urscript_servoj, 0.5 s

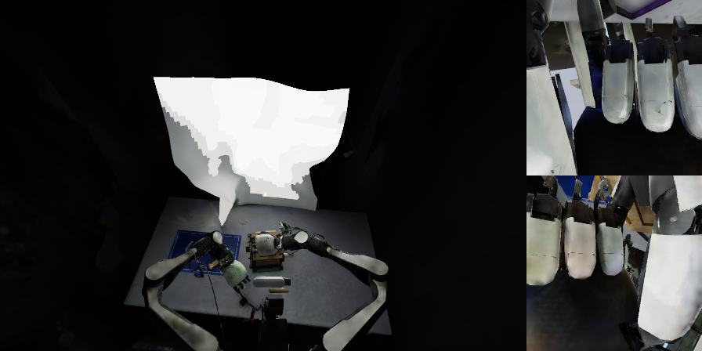R joints -17 -69 63 -108 34 -15, 434 -15 127, 4 1 -100, 7 -100 -1, 14, tips 44 92 68, 46 51 73, 26 76 6, 41 75 -7, 54 72 -21. L joints 25 -67 77 123 -89 13, 291 148 58, -33 43 -84, -71 -70 -8, 25, tips 45 -96 67, 45 -45 69, 25 -71 7, 30 -78 -18, 50 -69 -22. Camera -42 23 1209, 64 -3 -77, -3 -100 1
servoj([-0.3020, -1.2130, 1.1078, -1.8905, 0.5860, -0.2634]) # right
rq_move(218) # right
set_thumb([0.044, 0.092, 0.068]) # right
set_index([0.046, 0.051, 0.073]) # right
set_middle([0.026, 0.076, 0.006]) # right
set_ring([0.041, 0.075, -0.007]) # right
set_little([0.054, 0.072, -0.021]) # right
servoj([0.4442, -1.1754, 1.3524, 2.1493, -1.5574, 0.2205]) # left
rq_move(188) # left
set_thumb([0.045, -0.096, 0.067]) # left
set_index([0.045, -0.045, 0.069]) # left
set_middle([0.025, -0.071, 0.007]) # left
set_ring([0.030, -0.078, -0.018]) # left
set_little([0.050, -0.069, -0.022]) # left

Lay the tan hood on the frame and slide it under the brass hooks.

servoj([-0.3102, -1.2051, 1.0975, -1.8745, 0.5840, -0.2650]) # right
rq_move(176) # right
set_thumb([0.044, 0.094, 0.068]) # right
set_index([0.046, 0.049, 0.074]) # right
rq_move(174) # left
set_index([0.045, -0.046, 0.069]) # left
